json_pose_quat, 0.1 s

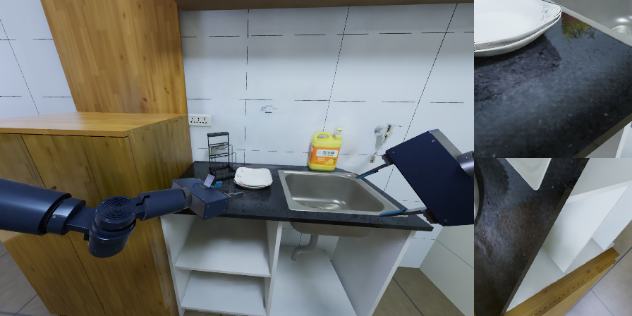R 486 -339 362, 62 29 -73, -65 -32 -68, 92. L 601 28 299, 72 -64 -27, -67 -75 1, 92. Base. Head 0 21. Camera 141 1 585, 93 0 -36, 1 -100 1
{"right": {"position": [0.486, -0.339, 0.362], "rotation": [0.309, -0.789, 0.493, -0.200], "gripper": 0.092}, "left": {"position": [0.601, 0.028, 0.299], "rotation": [0.217, 0.746, -0.283, 0.562], "gripper": 0.092}, "base": [0.000, 0.000, 0.000], "head": [0.000, 0.363]}

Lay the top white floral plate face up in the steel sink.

{"right": {"position": [0.485, -0.340, 0.362], "rotation": [0.308, -0.789, 0.492, -0.200]}, "left": {"position": [0.601, 0.029, 0.299], "rotation": [0.217, 0.746, -0.282, 0.563]}, "base": [0.009, -0.005, 0.010]}
